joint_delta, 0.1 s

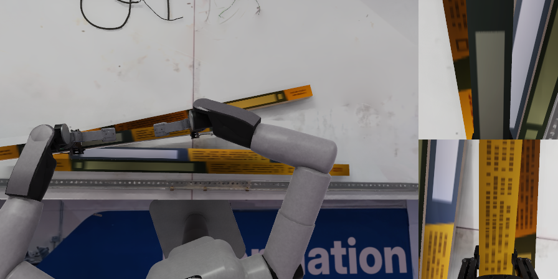R joints 108 36 -126 -91 57 46 39, 459 -145 97, 9 10 -99, 98 -20 7, 43. L joints -102 32 126 -67 -22 17 -67, 543 264 95, 8 11 -99, -98 20 -6, 43. Camera 305 -100 1085, 9 -10 -99, -34 -94 6

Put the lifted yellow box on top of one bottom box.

R519604506385495545466494 L478503498420502541503493
